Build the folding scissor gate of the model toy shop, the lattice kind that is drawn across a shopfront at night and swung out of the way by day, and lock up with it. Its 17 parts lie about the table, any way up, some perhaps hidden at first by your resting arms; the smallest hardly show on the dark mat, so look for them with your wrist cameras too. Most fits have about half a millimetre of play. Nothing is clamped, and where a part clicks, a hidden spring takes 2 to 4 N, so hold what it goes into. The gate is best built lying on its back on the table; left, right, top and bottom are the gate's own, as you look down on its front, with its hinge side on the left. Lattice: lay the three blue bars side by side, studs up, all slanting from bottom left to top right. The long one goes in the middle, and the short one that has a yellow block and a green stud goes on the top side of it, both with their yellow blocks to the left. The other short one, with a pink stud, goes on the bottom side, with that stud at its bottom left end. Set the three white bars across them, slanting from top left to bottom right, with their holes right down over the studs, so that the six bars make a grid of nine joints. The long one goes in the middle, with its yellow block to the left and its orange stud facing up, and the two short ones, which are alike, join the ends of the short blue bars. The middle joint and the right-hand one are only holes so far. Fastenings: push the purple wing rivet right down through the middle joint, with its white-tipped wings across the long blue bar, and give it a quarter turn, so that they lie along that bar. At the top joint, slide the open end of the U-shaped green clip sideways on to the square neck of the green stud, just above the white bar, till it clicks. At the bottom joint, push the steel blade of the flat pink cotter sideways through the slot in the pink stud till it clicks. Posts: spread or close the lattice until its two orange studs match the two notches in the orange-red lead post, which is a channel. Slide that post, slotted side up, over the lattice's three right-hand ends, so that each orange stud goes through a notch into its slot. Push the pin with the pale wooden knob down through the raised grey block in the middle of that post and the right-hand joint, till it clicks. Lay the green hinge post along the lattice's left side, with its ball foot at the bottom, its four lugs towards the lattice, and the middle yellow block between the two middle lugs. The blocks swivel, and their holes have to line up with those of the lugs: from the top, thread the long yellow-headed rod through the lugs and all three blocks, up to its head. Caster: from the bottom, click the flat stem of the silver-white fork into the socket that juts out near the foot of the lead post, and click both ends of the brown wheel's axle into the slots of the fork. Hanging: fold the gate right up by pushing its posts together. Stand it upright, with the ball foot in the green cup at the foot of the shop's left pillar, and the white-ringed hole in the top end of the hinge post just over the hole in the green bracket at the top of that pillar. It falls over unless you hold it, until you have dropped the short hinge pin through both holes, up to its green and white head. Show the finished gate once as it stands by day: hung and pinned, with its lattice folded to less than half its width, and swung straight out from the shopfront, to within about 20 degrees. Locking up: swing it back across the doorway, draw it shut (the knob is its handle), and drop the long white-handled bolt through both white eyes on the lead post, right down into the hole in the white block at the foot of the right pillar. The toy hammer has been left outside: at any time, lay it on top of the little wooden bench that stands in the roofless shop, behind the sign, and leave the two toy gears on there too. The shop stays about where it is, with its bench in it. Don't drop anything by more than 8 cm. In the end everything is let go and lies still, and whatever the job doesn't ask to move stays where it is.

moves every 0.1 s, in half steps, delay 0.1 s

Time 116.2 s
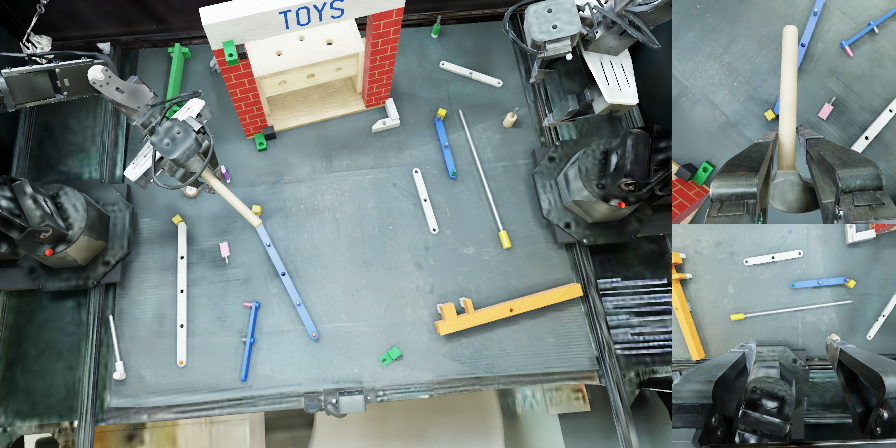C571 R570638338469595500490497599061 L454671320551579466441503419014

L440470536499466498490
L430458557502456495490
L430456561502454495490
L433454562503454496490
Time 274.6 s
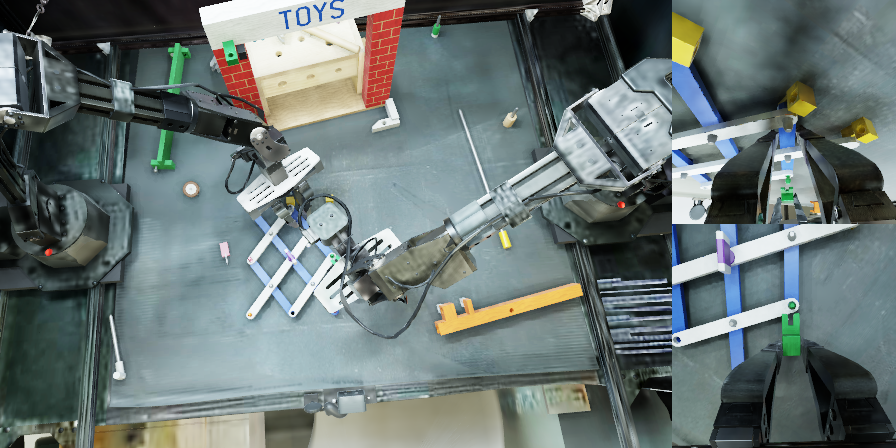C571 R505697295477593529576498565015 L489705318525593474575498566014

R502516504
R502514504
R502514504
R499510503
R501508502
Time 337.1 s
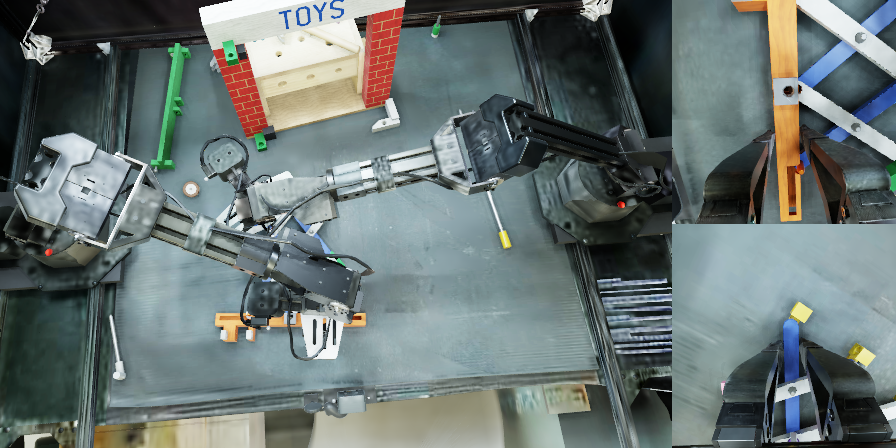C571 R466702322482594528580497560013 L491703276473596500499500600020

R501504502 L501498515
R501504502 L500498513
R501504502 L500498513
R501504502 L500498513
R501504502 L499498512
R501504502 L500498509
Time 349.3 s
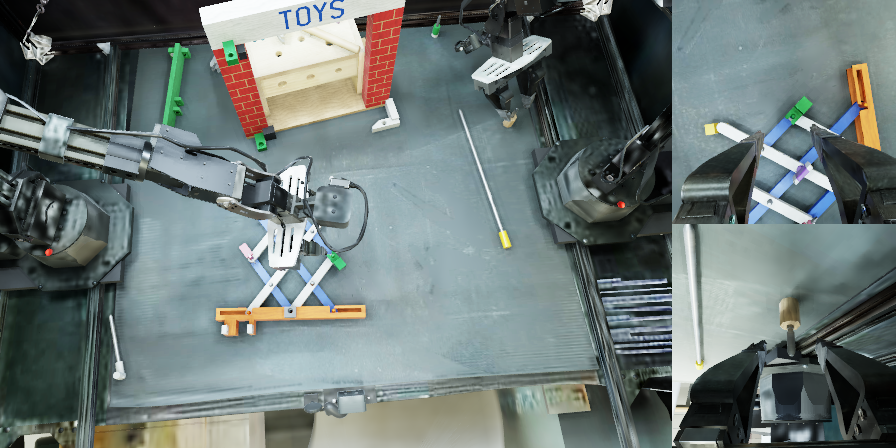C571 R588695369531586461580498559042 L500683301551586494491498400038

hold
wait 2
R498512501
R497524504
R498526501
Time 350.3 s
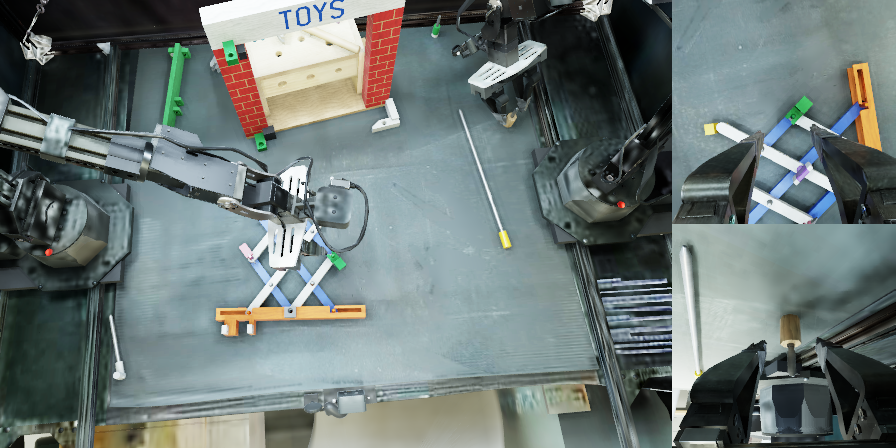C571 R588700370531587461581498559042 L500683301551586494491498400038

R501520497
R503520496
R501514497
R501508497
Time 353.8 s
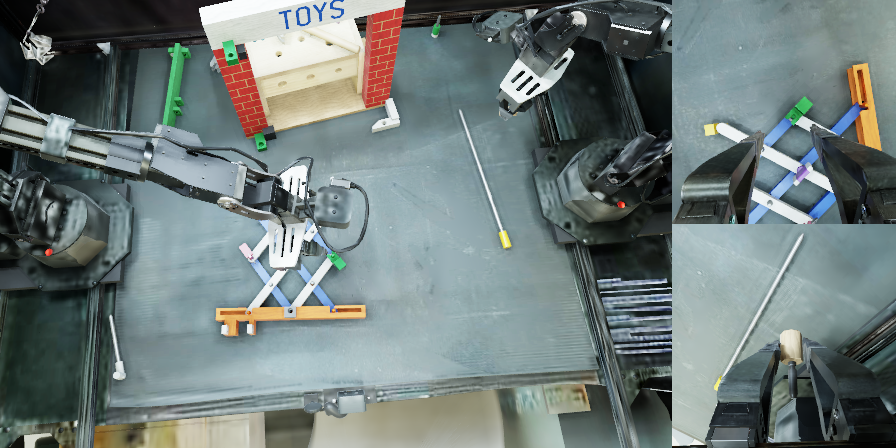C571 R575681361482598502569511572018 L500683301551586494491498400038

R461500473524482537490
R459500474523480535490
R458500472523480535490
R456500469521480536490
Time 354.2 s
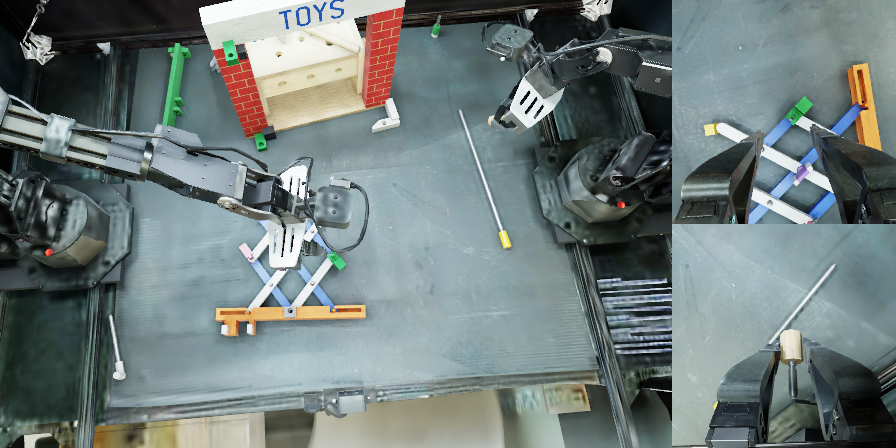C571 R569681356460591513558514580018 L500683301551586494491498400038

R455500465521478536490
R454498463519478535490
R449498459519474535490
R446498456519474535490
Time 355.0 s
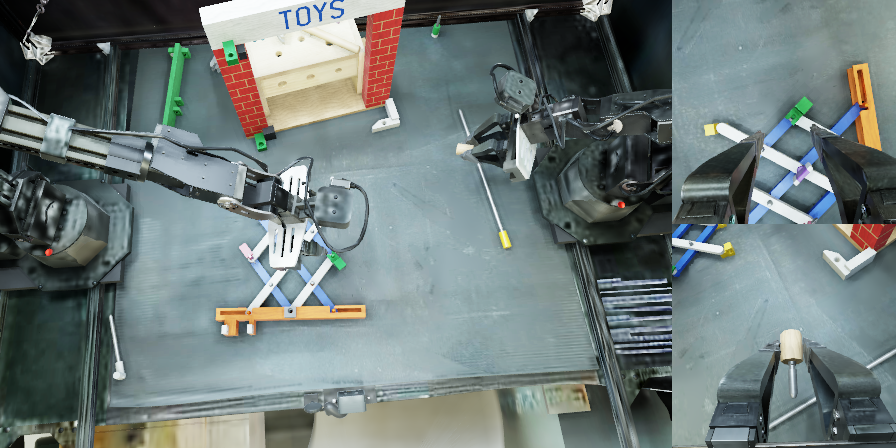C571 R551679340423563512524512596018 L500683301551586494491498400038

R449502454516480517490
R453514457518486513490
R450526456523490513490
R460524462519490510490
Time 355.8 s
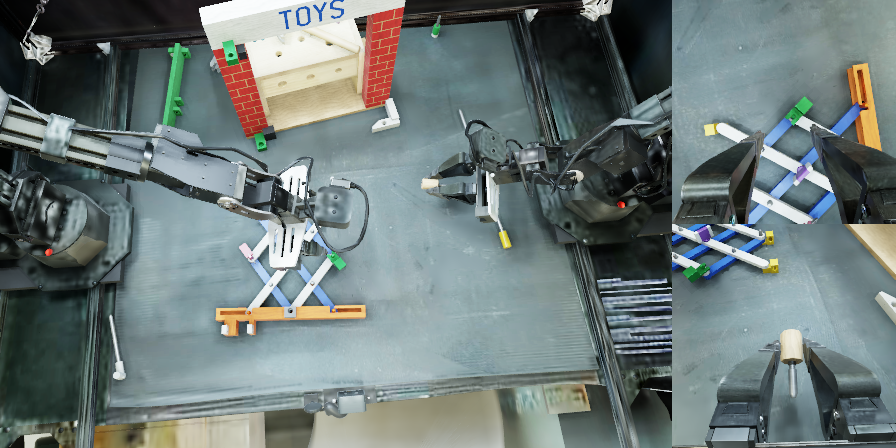C571 R539689330415551511511499599018 L500683301551586494491498400038

R498550492
R498540492
R501528493
R501524493
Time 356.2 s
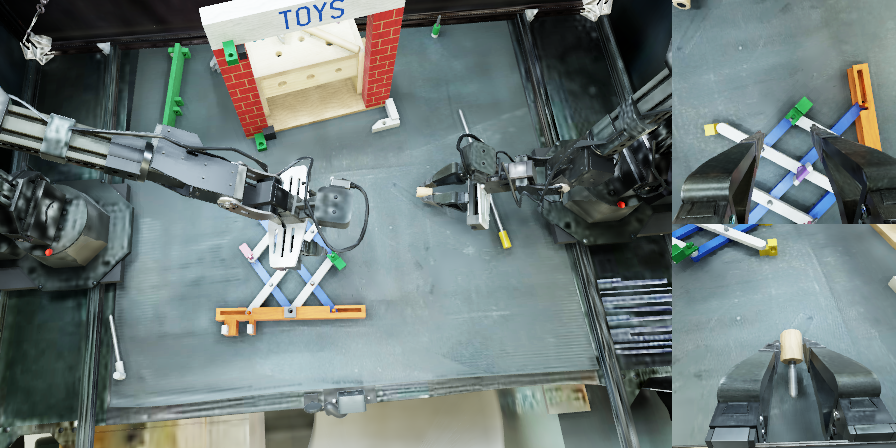C571 R538696330415551511511498599018 L500683301551586494491498400038

R502520495
R501516493
R501512493
R499510494
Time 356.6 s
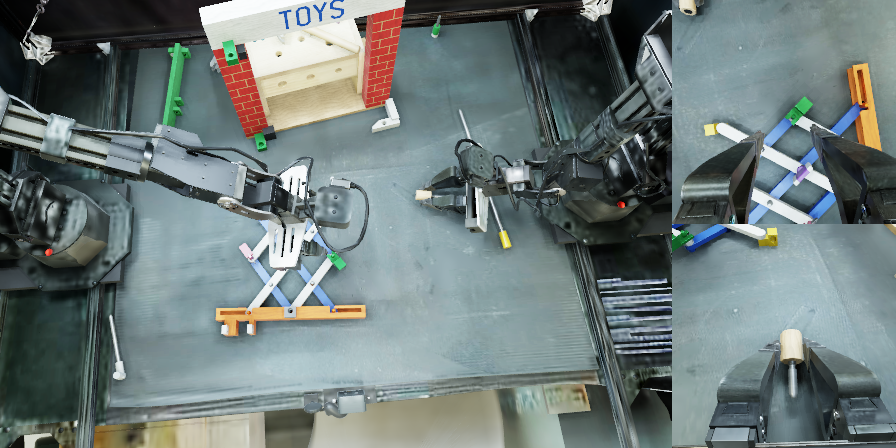C571 R539699330415551511511497599018 L500683301551586494491498400038

R499512494
R499514494
R497512495
R497506495
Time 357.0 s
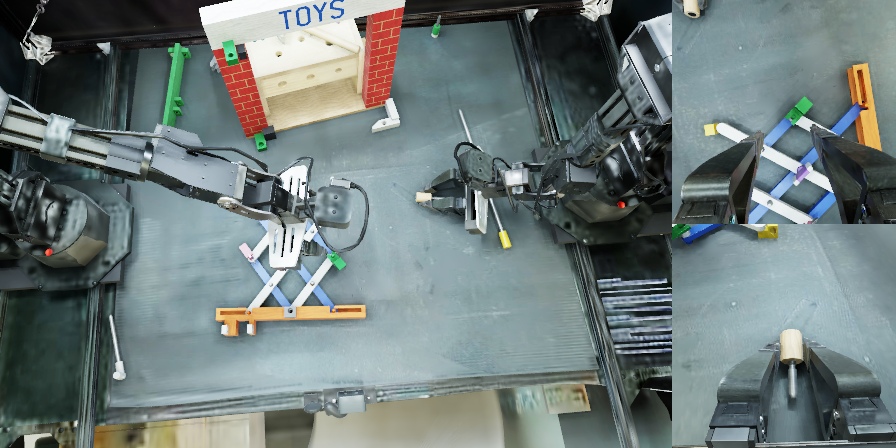C571 R539702330415551510511497599018 L500683301551586494491498400038

R496502493
R499502494
R499502494
R499502494
R499502494
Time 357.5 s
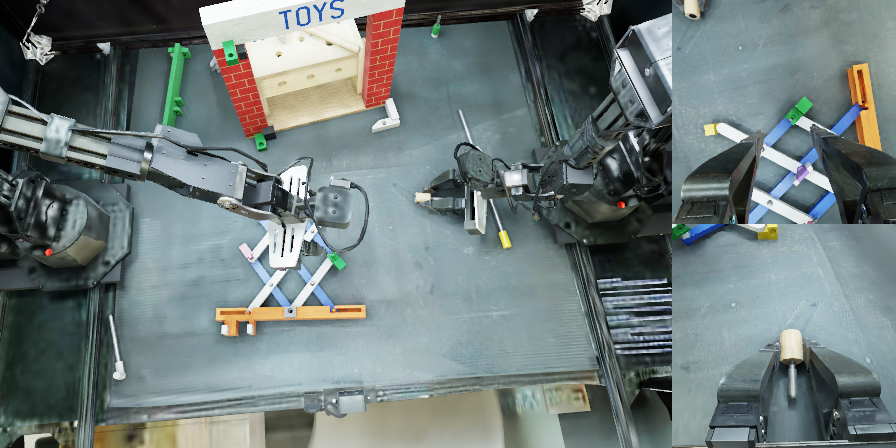C571 R539702330414551510511498599018 L500683301551586494491498400038

R500502496500498500514
R500502496500498500513
R501502497500500500509
hold
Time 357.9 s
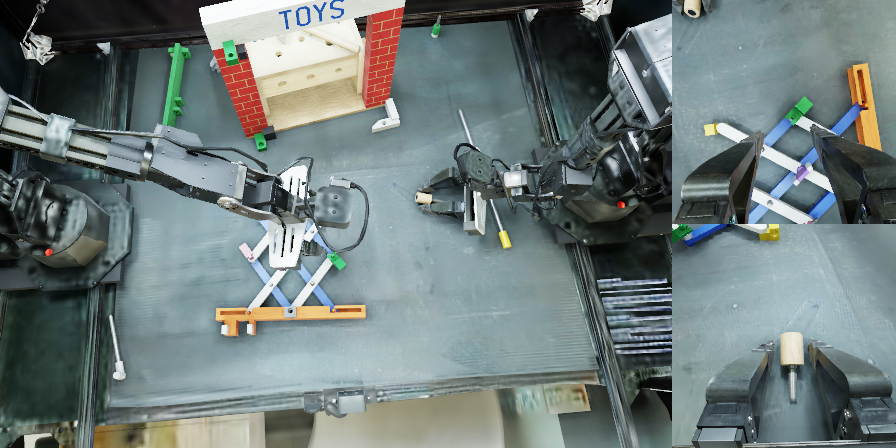C571 R538702329414550510510498599029 L500683301551586494491498400038

hold
hold
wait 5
R502492499 L525506514504500487500
R502484499 L552512531508496476500
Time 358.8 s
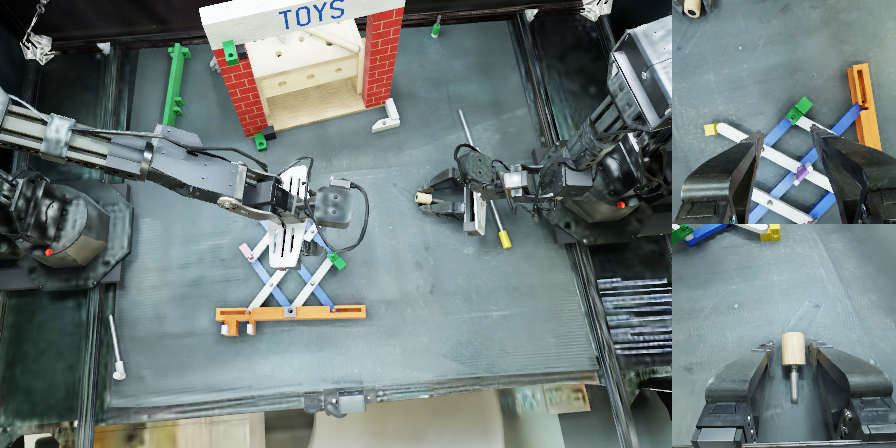C571 R538702329414550510510498599029 L501683301553585494491499400038

R500478500 L558518537509496475500
R497470504 L560522541508496476500
R499462507 L564522541506498472500
R499460507 L570522543505500470500
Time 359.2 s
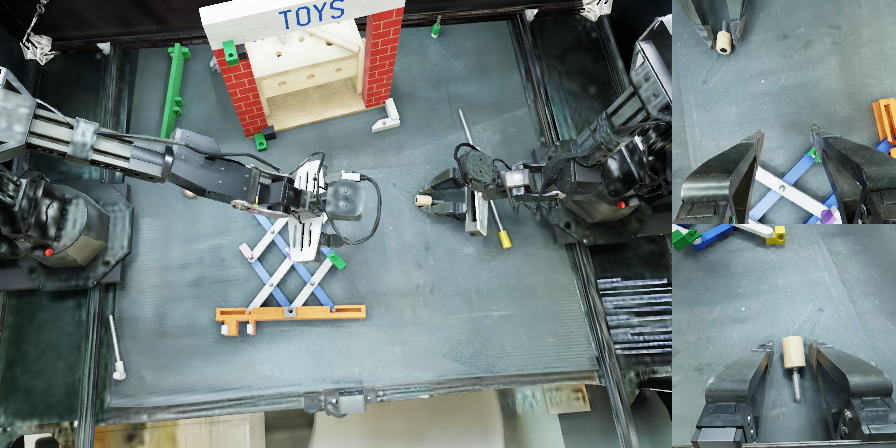C571 R538698328415551509509498600029 L513686308566575499494504400038

R500472509 L547512530503500480500
R502456508 L552508529501502479500
R505436509 L564506532498504474500
R506420508 L576510542497504468500
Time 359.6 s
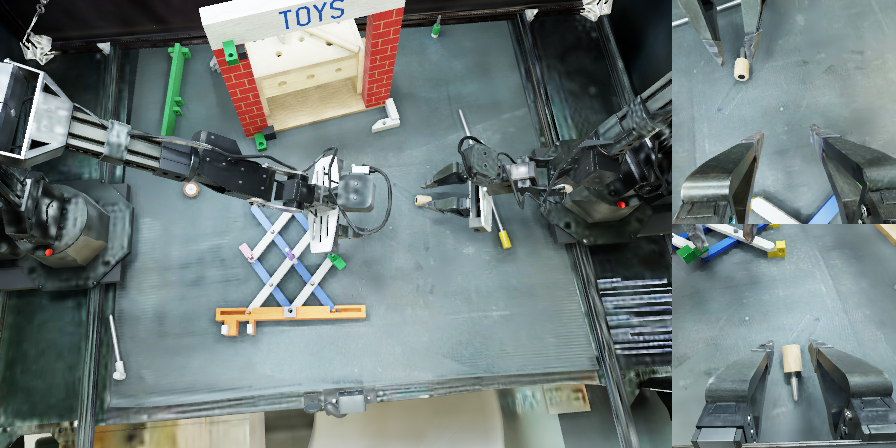C571 R539691328415551509509497600029 L522689313575566499494506400038

R505444506 L554504535497502477500
R512454505492500497500 L554504530495508478500
R517454507488498495500 L563506530496510475500
R520448512487500496500 L570510535494512471500
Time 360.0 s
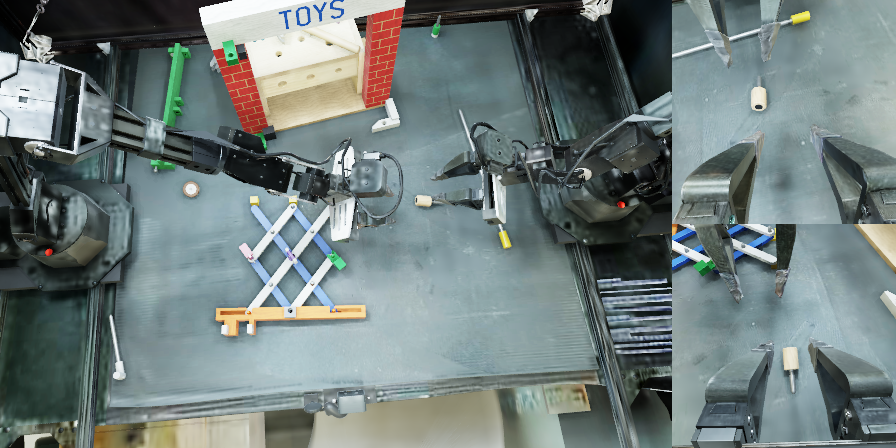C571 R543683328416554505506500600029 L533692318584555495492503400038

R524452515489498488500 L574506542491512471500
R526460511493494481500 L570504540487514471500
R523464513493496481500 L561504536489514474500
R511472512497500490500 L539496523495508482500
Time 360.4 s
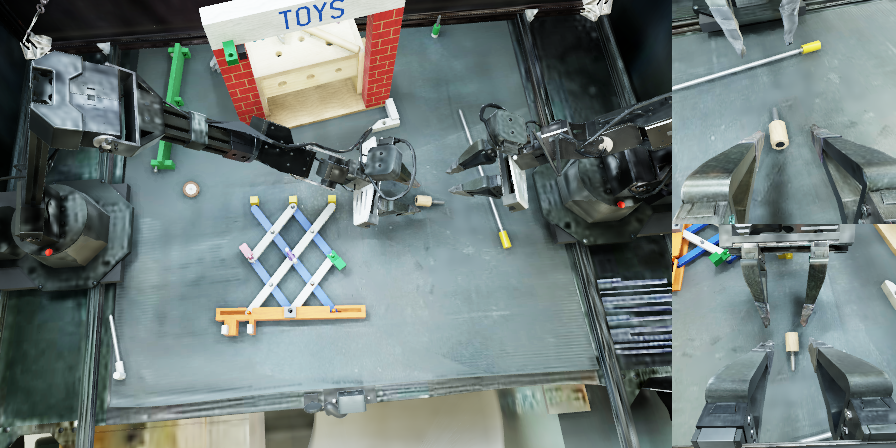C571 R548678328422563497502507600029 L544694325590540486485499401038

R515476512505496484500 L519490510499504489500
R519474510509492479500 L509486500499502494500
R516476514509494482500 L506486499
R513476516509496482500 L505486502
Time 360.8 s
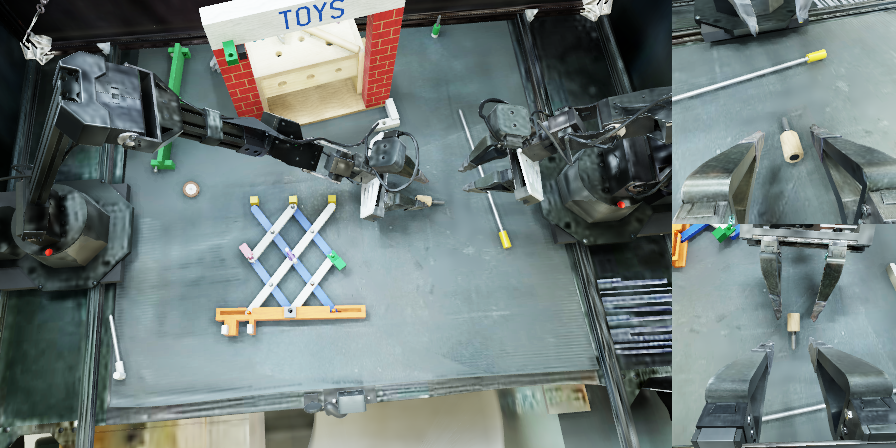C571 R553677328431572495497504600029 L546695325591537484483498401038

R510476515509498482500 L505486502
R508478511507498483500 L505488502
R501478511505498488500 L503490501
R502480508505498488500 L503490501
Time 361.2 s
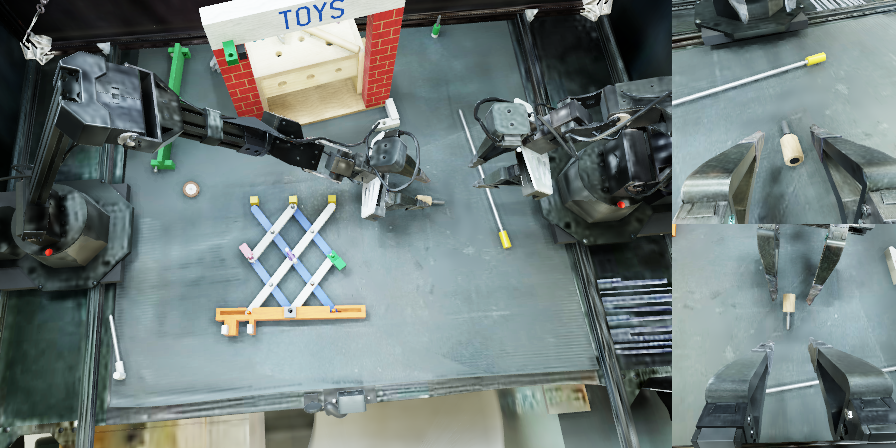C571 R557676329441580496494501600029 L547694325592537483483498401038

R503482510506496486500 L501494502
R505482509506496481500 L501494502
R502484508506496486500 L501494502
R497486506505498493500 L501494502
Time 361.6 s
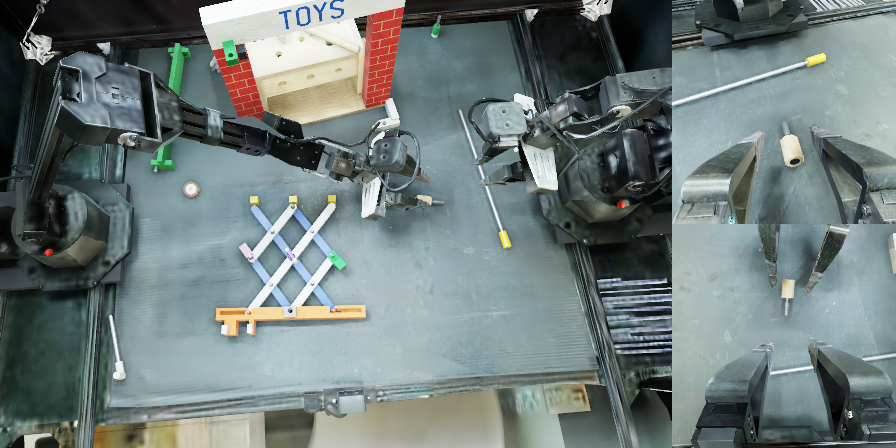C571 R560675330450587497491498600029 L547694325592537483483498401038

R491488505 L501494502
R488488502 L501494502
R488488502 L501494502
R488486502 L501494502
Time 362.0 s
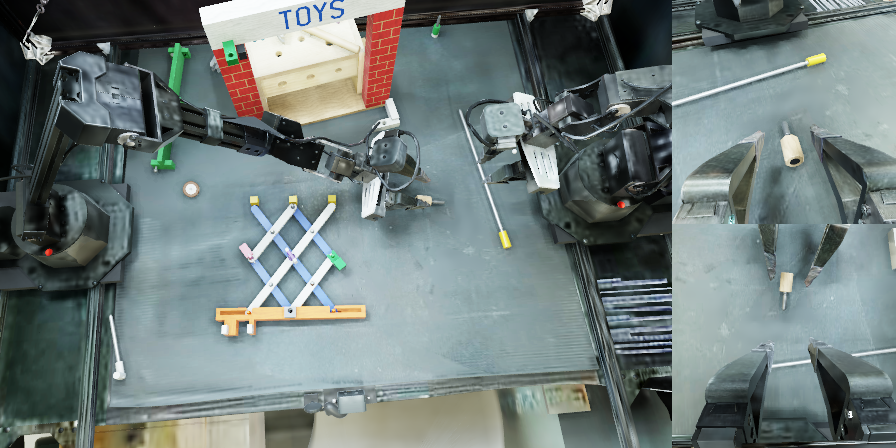C571 R560675330451587498490497599029 L547694326592536484483498401038

R490490503 L501494502
R495494503
R496498502 L502496499
L502496499
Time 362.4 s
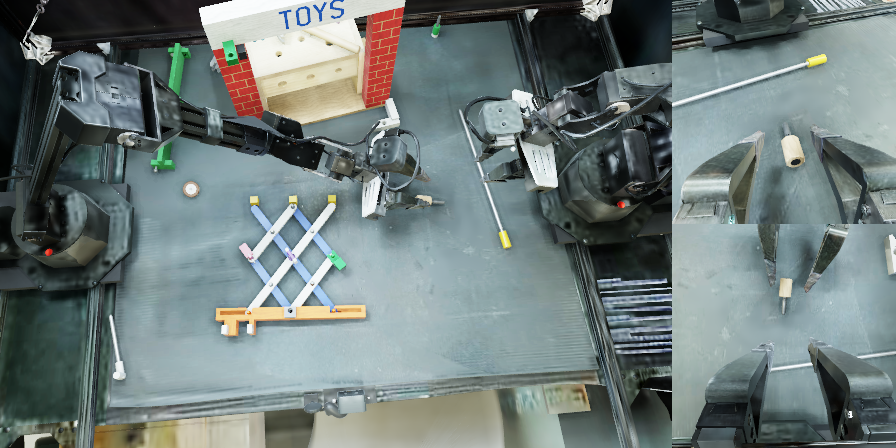C571 R559673330451587498490496599029 L547693326592536484483498401038

hold
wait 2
L499512494500484500500
L498522488500470500500
L494526480499476503500
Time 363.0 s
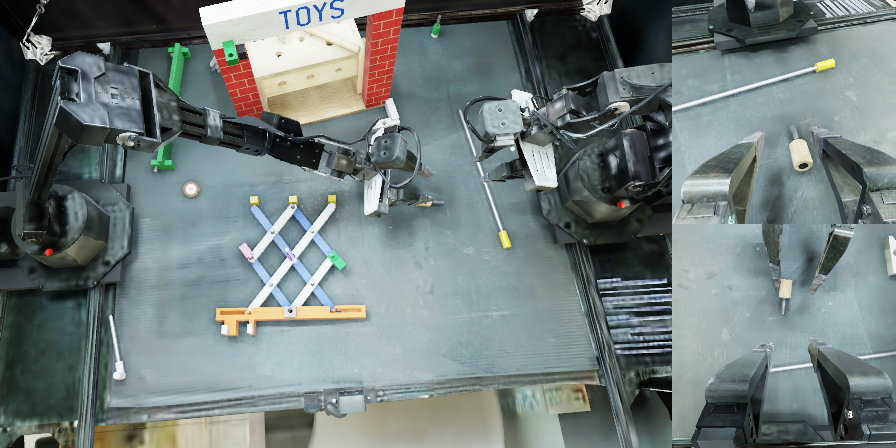C571 R558673330450587498490496599029 L548693329594534493493500400038

L492534472496488505500
L491538482498494505500
L488542495498496505500
L488544490499500507500
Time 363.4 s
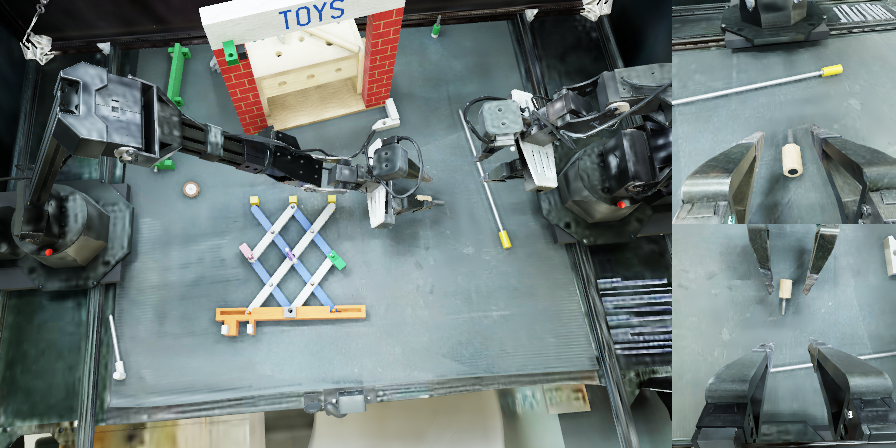C571 R558673330450587498490497599029 L549693327594533499499498400038

L487550489499502507500
L486554487502502508500
L486558487502502508500
L486556487499504507500
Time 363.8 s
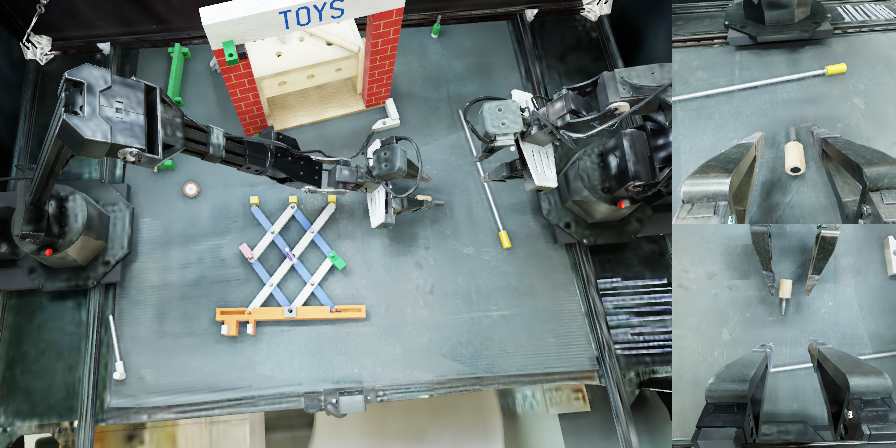C571 R558673330450587498490497599029 L549695327594533500500498400038

L487548484499504507500
L488544486501504506500
L488540486501502506500
L487540489500502509500
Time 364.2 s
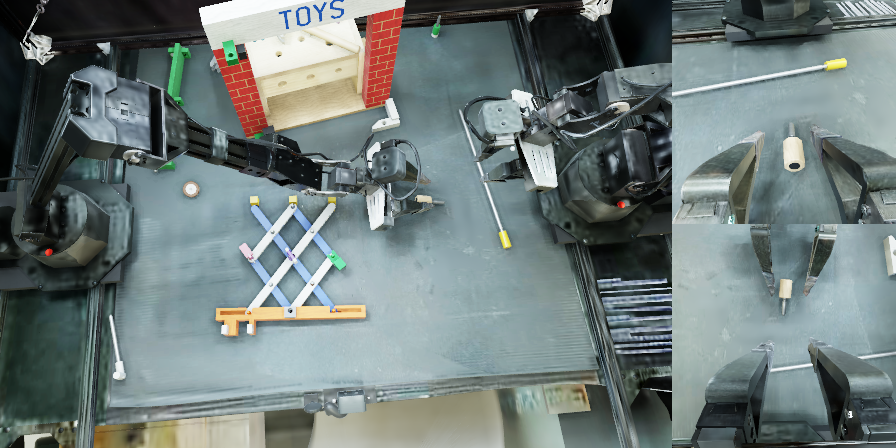C571 R558673330450587498490497599029 L549696327595533499500498400038

L488540486500504509500
L488540486502504508500
L489532488501502506470
L493520490500502504470
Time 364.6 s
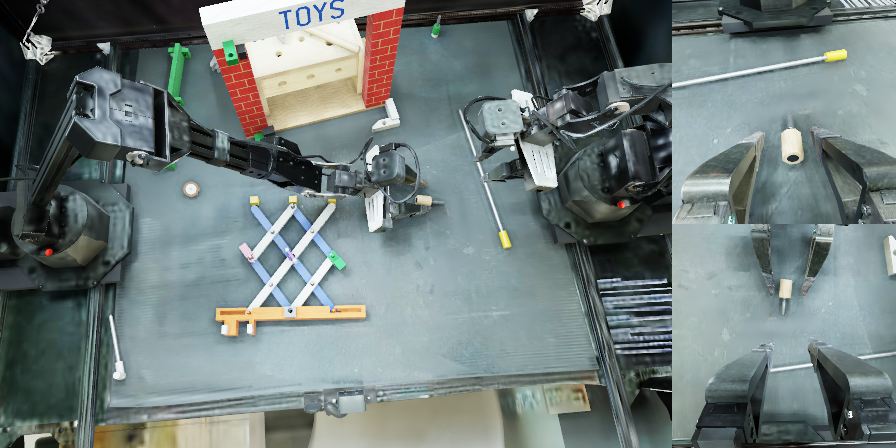C571 R558673330450587498491497599029 L548700326594535498499498400027

L496508497501500502482
L497504499500500500492
L498504501500500500492
L498506501500500500491
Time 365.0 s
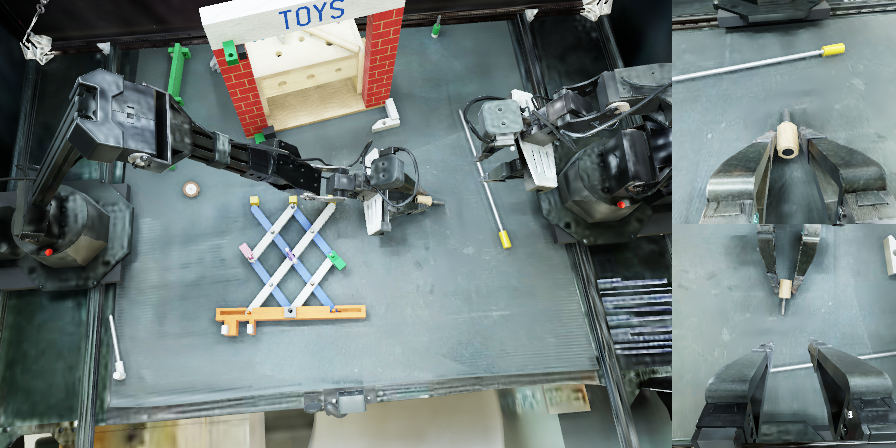C571 R558673330450587498491497600029 L548700325594535498499498400017

L498504501
hold
hold
L498504501
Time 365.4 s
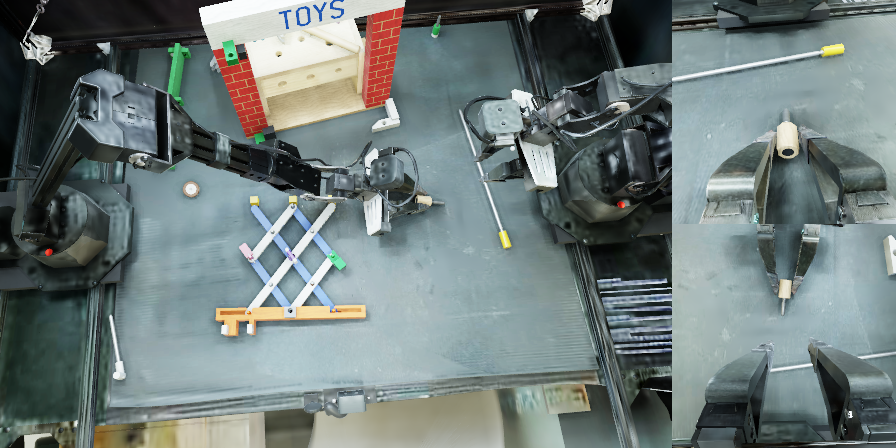C571 R558673330450587498491497600029 L548700325594535498499499400017

L498504501
L498504501
L498504501
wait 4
L500478500
L499454498
L479448482506504511490
L459446460509508518490
L455444449512508519490
L455442440514512518490
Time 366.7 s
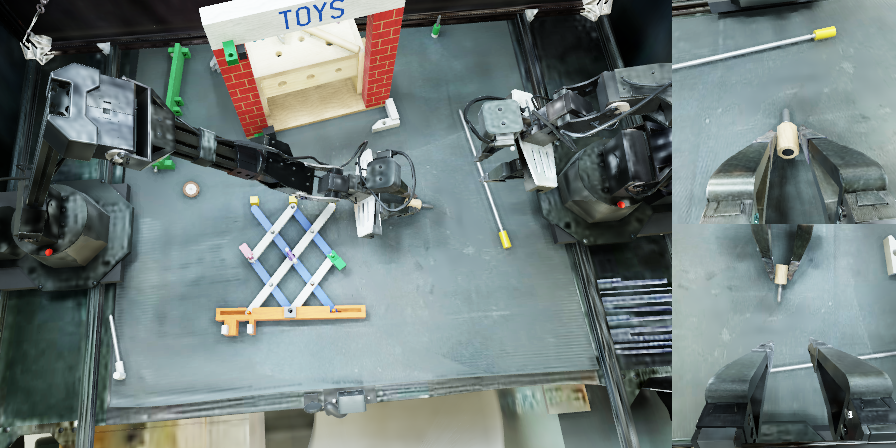C571 R558673330450587498491497600029 L540699320588548497495503400017

L453440441516512517490
L453440448515512515490
L452440446515514515490
L451444445515514515490
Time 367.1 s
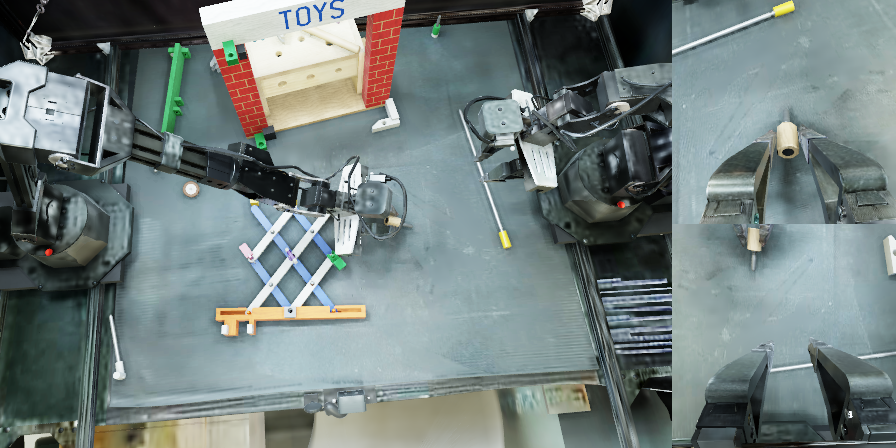C571 R558673330450587498491497600029 L529696311579561496487510401017

L451444445515516515490
L450448443514518513490
L448448444514518513490
L449450445512516514490
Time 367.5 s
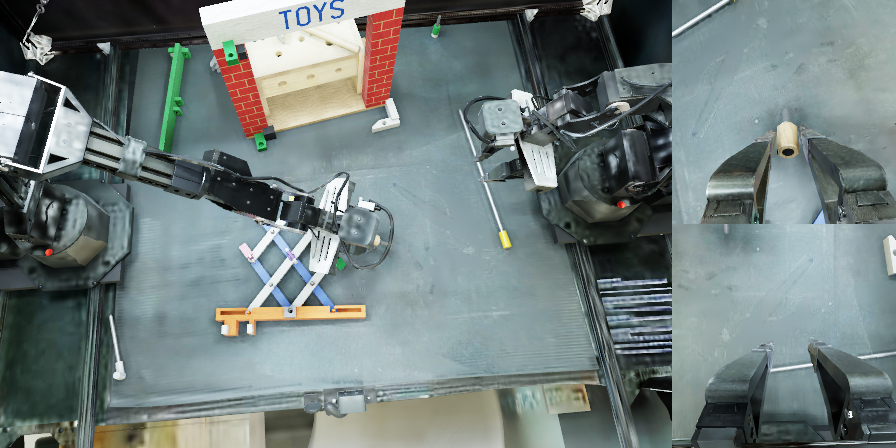C571 R558673330450587498491497600029 L518692301570571494474518405017

L449450445512518514490
L448452444512520514490
L452454446511518512490
L453458450514518518490
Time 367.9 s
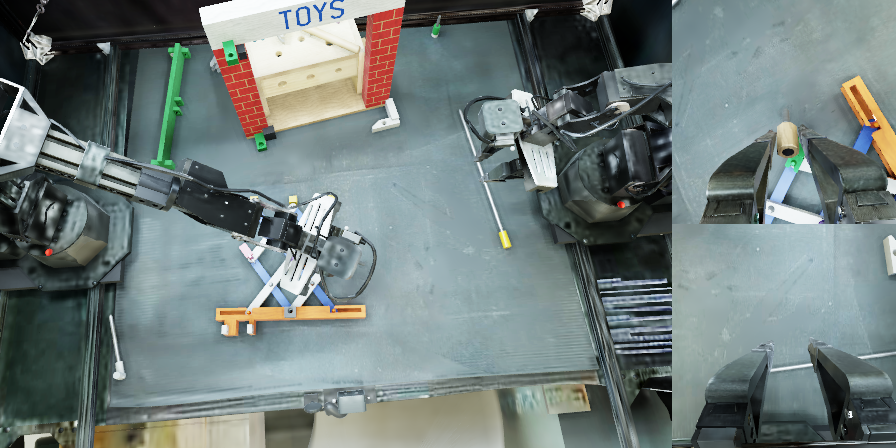C571 R558673330450587498491497600029 L507689292560580492460521411017

L457460452519520524490
R474508489500496500500 L469460462517518525490
R447516476498490501500 L483456468515516519490
R437518470498488501500 L492460477510512515490
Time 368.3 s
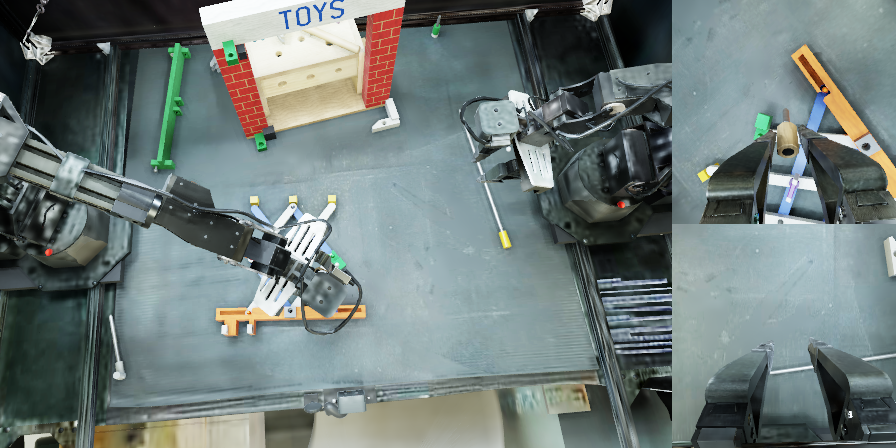C571 R555675329451587498490497599029 L497688285543590496445522419017

R432516465498486501500 L492464477511512517490
R429516463501484502500 L491468478510512519490
R432514465501486502500 L491474473509512518490
R431514464501486502500 L491478473509514518490
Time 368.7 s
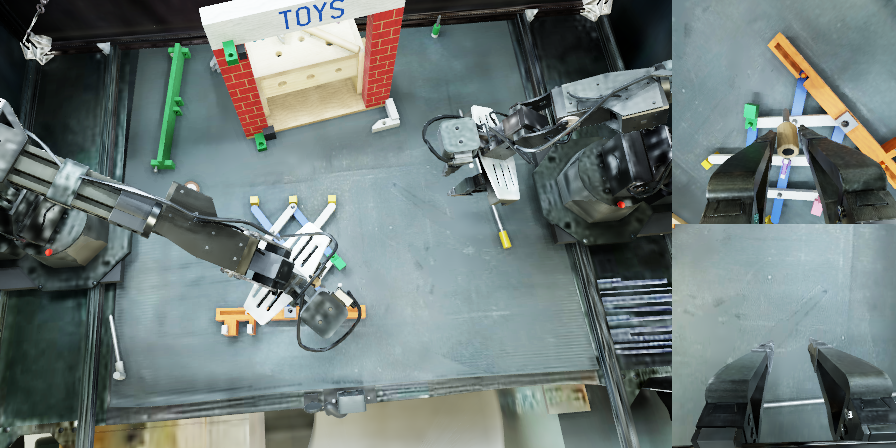C571 R543679324452587494484498599029 L493685283530596500436520425017

R429514463499488503500 L489478474510514519490
R432512465500488504500 L492478475508514520490
R431510464500488504500 L489478474508514520490
R429512463502488504500 L489478474507514521490
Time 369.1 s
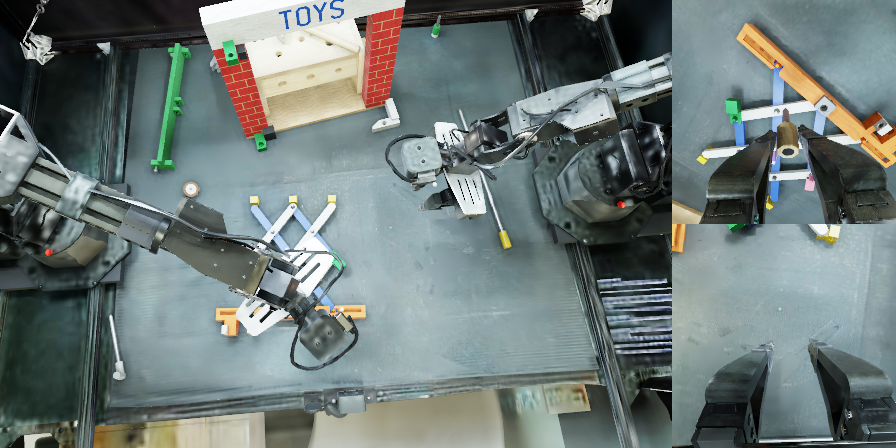C571 R531683319452587491479498598029 L488684280515599504427514433017

R431510464502490504500 L489478474506514520490
R430508462502490504500 L490478476506514520490
R428508461500490504500 L490480476507516521490
R431506464499492503500 L491480478506514520490
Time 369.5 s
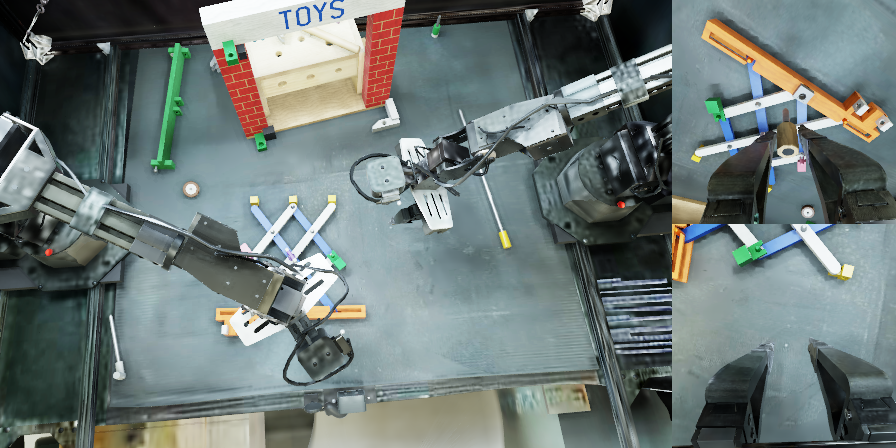C571 R519686314453588490475498597029 L483683277500600509419505442017

R439502466499492503500 L497488481504510512490
R446500470500492504500 L503496485500506504490
R454496472500492504500 L506500490
R463494472500494504500 L509498491499502498490
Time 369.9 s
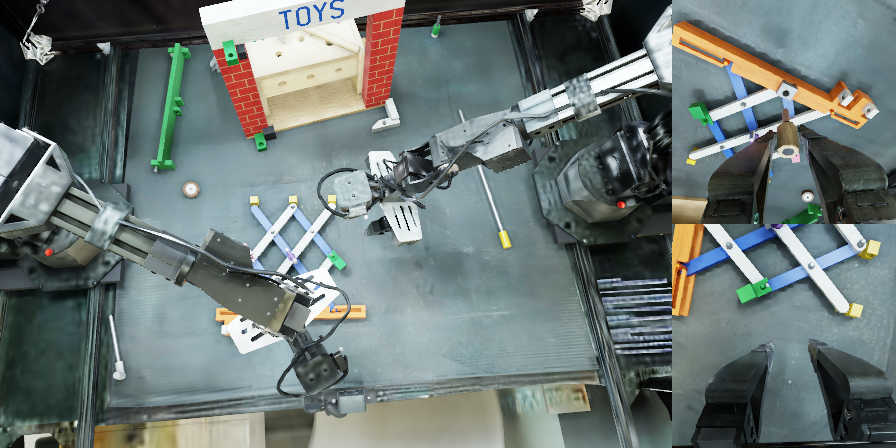C571 R509689310453588489473498596029 L481684275492599511416499446017

R469490476500494504500 L509496491
R475488479500494504500 L508496489
R485486485500496504500 L509498491
R494484488 L510502493
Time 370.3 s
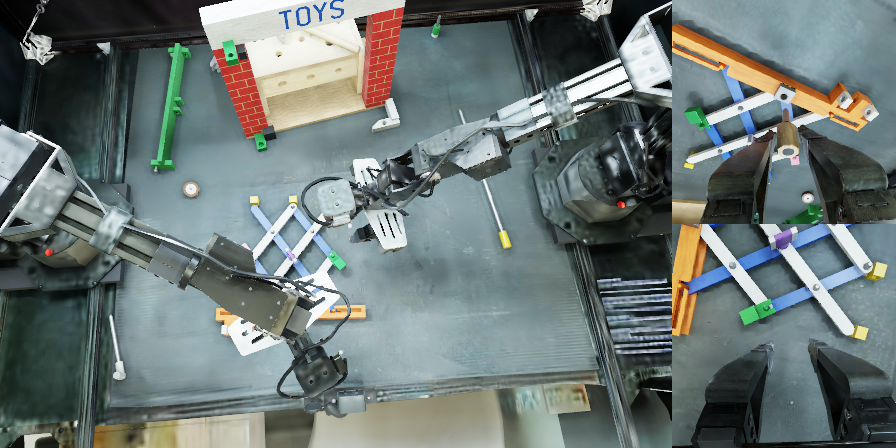C571 R505691309453588488472498596029 L481685275492599511416499446017

R498484488 L509506495
R498482488 L507506496
R499482489 L505504497
R499482489 L505506497
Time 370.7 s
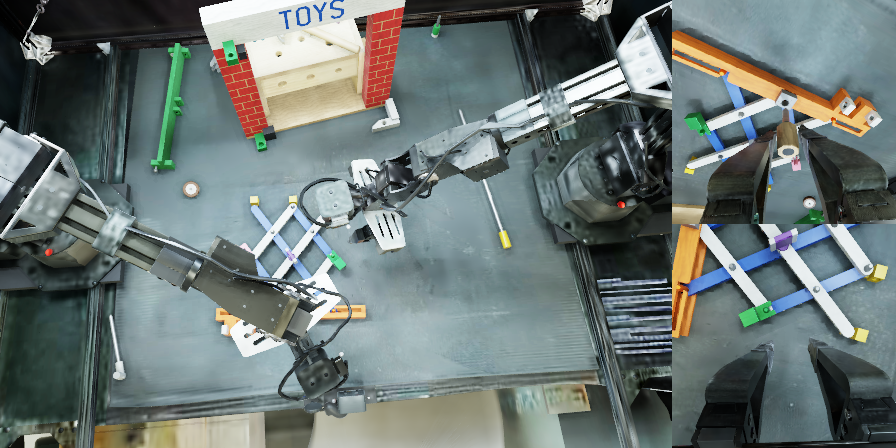C571 R505691308453588488471497596029 L481687274492599511415499447017

R498484492 L505500497
R499484494 L504498498
R498488496 L505494497
R499492498 L505494497
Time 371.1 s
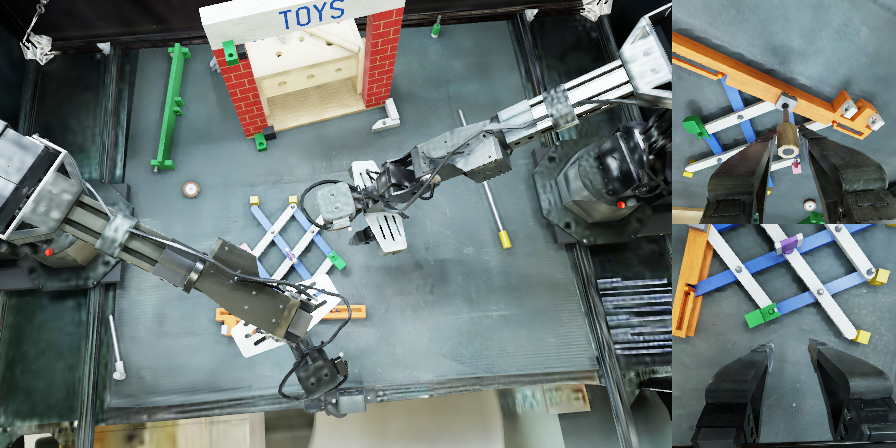C571 R505689307452587488470497595029 L481688274492599511415499447017

L505492497
L505492497
L504492495
L504492495
L504494498
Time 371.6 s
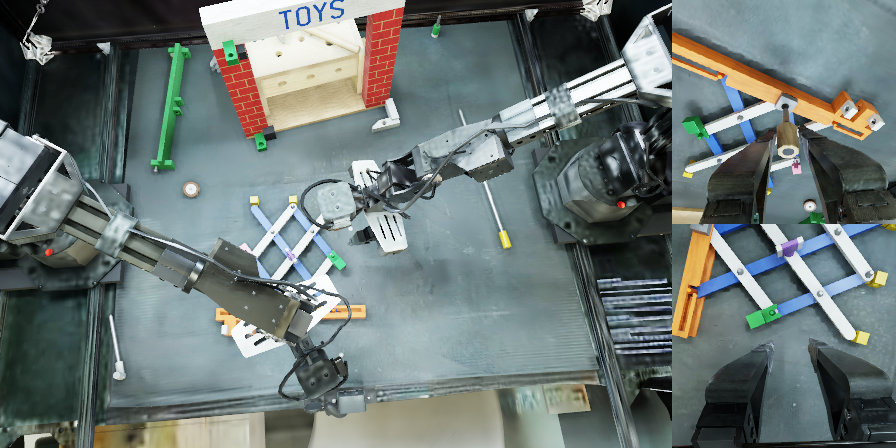C571 R505689307452587488470497595029 L481688274492599511415499447017

L504494498
L504494500
L504494500
L504494500
L503494501
L502496499
